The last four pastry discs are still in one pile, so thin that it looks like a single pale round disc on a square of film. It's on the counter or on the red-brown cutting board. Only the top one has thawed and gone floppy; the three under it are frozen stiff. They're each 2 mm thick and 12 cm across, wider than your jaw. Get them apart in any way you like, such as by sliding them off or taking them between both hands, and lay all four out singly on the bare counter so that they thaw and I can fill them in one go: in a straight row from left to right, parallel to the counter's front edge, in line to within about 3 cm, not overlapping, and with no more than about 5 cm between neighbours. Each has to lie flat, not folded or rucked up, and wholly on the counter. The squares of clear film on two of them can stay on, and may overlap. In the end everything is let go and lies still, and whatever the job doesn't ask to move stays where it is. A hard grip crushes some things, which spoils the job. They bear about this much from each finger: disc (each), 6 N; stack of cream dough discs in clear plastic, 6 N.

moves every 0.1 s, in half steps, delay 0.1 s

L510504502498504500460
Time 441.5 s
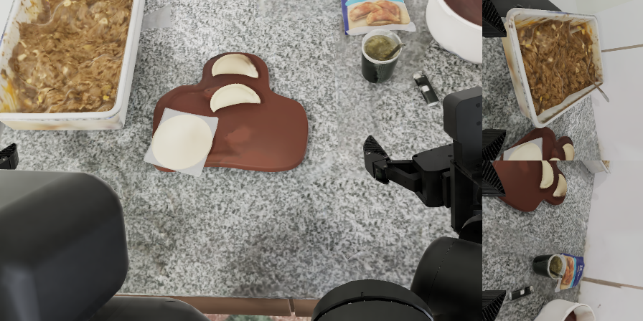C565 R543664336480558579597501523105e533653216 L380665345527559576594500467105e375652224

L521510507494508499460
L543518514490516500460
L558522520486520500460
L579532525480526499477
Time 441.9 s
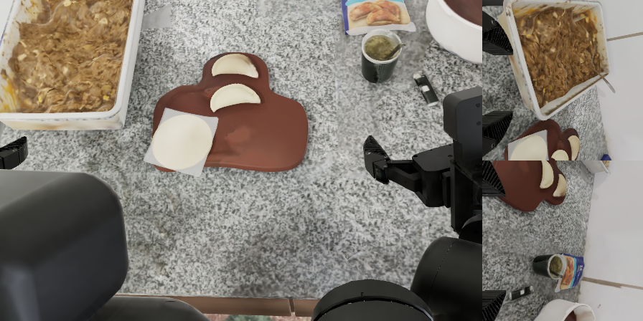C565 R543664336480558579597501523105e533653216 L386668346532563571592498460066e371652230

L591536529476528500487
L596538530476524502495
L596538532476520504500
L595534528478510503500
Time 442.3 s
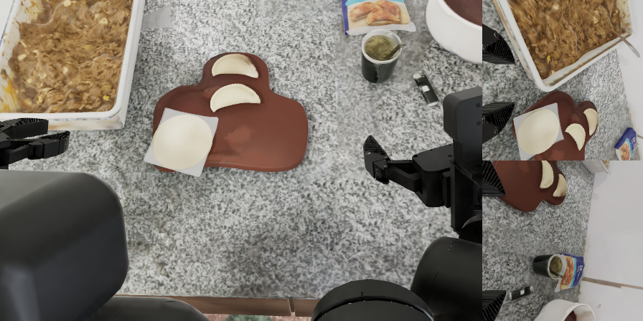C565 R543664336480558579597501523105e533653216 L403677351543574553584489446048e364651249

L553522518483498507500e433442595
L562526521475492510500e464448621
L580532524470480513500e512468636
L597536528466470515500e553486640
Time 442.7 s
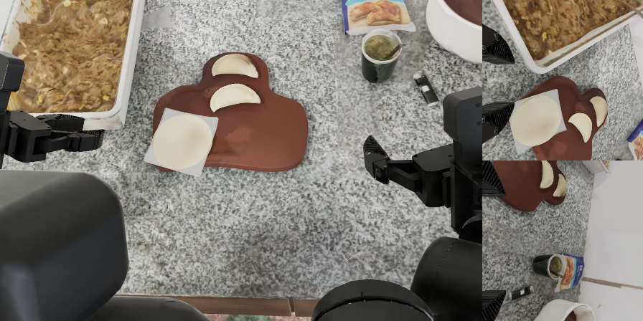C565 R543664336480558579597501523105e533653216 L414683354542579545583487446048e360648263

L597534526464460516500e565490626
L599534524464452518500e570492613
L586536519463446520500e567492599
L572542509461442522500e569494583
